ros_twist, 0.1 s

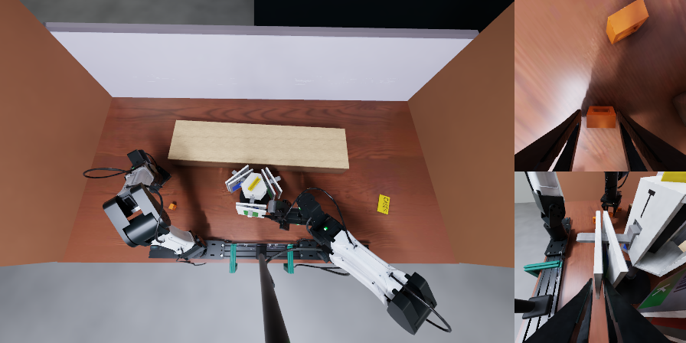R 131 -9 130, 13 88 -45, 99 -14 -1, 16. L 282 459 20, 15 21 -97, 81 -59 0, 47. Camera 23 32 896, 34 -1 -94, 1 -100 1

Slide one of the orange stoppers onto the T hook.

right_twist: {linear: {x: -0.002, y: -0.006, z: 0.004}, angular: {x: 0.00, y: 0.00, z: 0.00}}
right_gripper: {position: 0.016}
left_twist: {linear: {x: 0.000, y: 0.000, z: 0.000}, angular: {x: 0.00, y: 0.00, z: 0.00}}
left_gripper: {position: 0.044}
